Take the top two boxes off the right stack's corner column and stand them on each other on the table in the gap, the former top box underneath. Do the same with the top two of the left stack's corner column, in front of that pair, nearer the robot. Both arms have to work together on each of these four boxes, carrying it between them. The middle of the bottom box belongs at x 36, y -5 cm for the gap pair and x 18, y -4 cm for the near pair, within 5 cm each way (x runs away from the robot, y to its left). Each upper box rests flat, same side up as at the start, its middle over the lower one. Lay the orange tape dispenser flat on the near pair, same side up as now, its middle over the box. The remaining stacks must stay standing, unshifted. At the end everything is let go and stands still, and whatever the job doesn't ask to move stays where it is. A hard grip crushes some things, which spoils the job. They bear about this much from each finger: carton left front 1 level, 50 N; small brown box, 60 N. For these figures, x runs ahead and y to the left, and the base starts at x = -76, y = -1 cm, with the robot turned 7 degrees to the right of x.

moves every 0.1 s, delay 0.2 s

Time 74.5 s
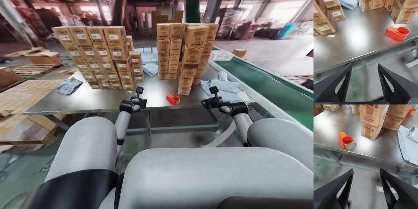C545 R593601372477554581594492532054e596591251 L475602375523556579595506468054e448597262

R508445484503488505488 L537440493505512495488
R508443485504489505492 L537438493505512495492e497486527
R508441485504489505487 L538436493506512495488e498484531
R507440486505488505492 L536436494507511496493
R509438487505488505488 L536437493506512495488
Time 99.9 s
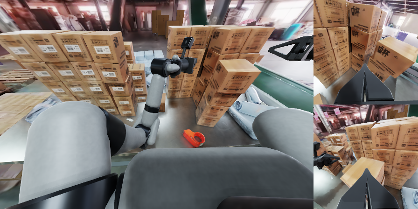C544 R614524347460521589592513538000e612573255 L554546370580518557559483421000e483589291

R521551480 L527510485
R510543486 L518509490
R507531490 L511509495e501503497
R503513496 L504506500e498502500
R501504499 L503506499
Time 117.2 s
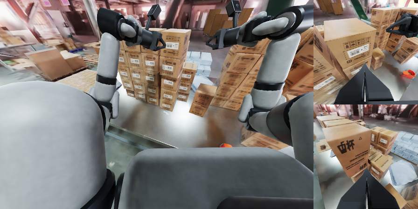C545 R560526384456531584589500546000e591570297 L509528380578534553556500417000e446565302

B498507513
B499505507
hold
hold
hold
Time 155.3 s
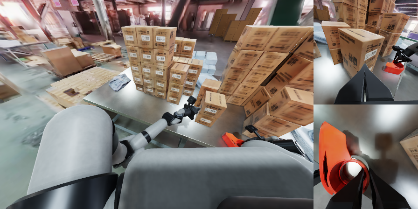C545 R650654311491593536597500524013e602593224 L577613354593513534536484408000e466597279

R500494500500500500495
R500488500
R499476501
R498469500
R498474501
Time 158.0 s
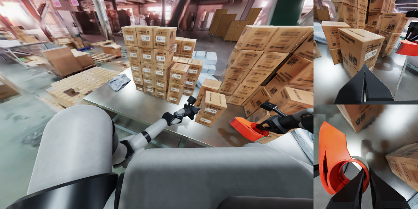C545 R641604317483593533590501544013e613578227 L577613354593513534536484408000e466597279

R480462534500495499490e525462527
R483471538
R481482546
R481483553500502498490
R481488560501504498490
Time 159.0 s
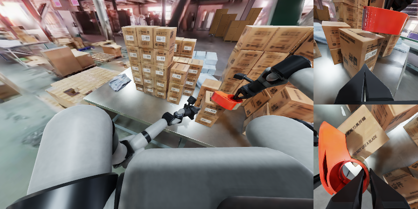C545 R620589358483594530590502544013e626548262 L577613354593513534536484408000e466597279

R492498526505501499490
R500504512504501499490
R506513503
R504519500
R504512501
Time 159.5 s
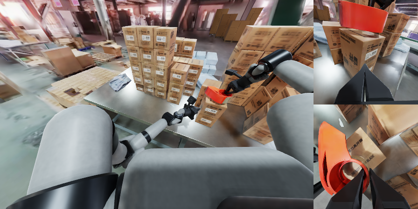C545 R616591367484593534591501541013e623544271 L577613354593513534536484408000e466597279

R505504502e500498500
R505503501e500497500
R504502500
R505502500
R505502500
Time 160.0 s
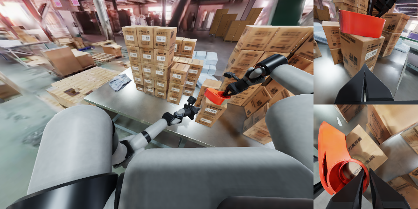C545 R616594368484593534591500541013e623545271 L577613354593513534536484408000e466597279

R504502500
R503502500
R502502499
R501502499
hold
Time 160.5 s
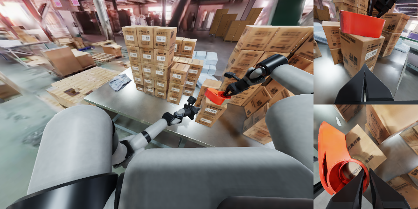C545 R617594368485593535591499541013e623545271 L577613354593513534536484408000e466597279

hold
hold
R500501500500500500527
R500501500500500500527
R500501500500500500522
R500501500500500500505
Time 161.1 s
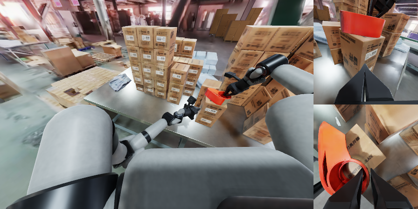C545 R617594368485593535591499541034e623544271 L577613354593513534536484408000e466597279

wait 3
R500493500
R500485500
R501473497
R501466493
R506467482
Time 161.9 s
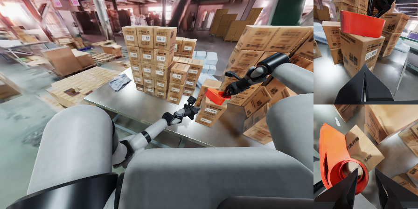C545 R618590367486593535592499540038e624541269 L577613354593513534536484408000e466597279

R509467475e507458473
R510482474e506474476
R510497479497500498500
R502512484495499500500
R499520488494500502500
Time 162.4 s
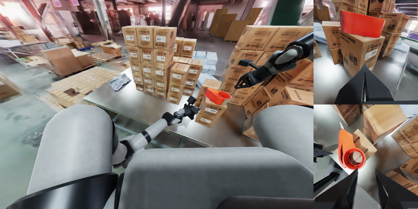C545 R622571361486591540591496540038e626531263 L577613354593513534536484408000e466597279

R498510496
R497500500
R498499500
R499499500
hold
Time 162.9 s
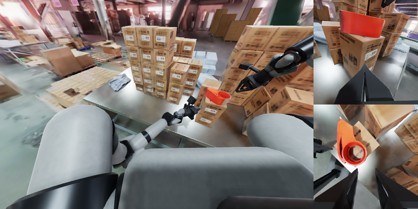C545 R622577357485593534592500540038e626534262 L577613354593513534536484408000e466597279

hold
hold
hold
hold
hold
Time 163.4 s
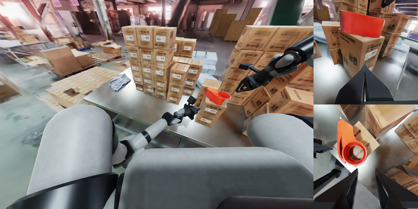C545 R622577357485593534591500540038e626534262 L577613354593513534536484408000e466597279

hold
hold
hold
hold
hold
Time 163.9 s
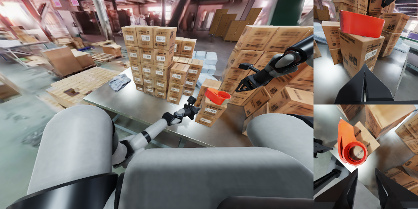C545 R622577357485593534591500540038e626534262 L577613354593513534536484408000e466597279

hold
hold
hold
hold
hold
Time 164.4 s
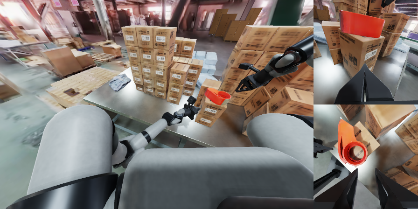C545 R622577357485593534591500540038e626534262 L577613354593513534536484408000e466597279

done
